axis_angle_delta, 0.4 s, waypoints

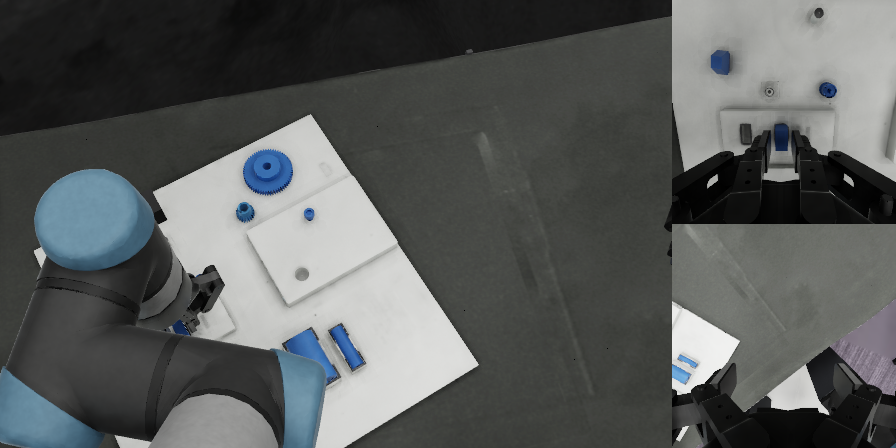R 325 -254 320, 1 -2 -100, -66 -75 0, 85. L 477 185 47, 0 0 -100, 28 -96 0, 20. Camera 239 64 777, 39 -10 -91, -24 -97 0

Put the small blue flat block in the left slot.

right position: 0.0 0.0 0.0
left position: 1.5 2.0 2.7; rotation: 0.04 0.08 -1.00 1.6
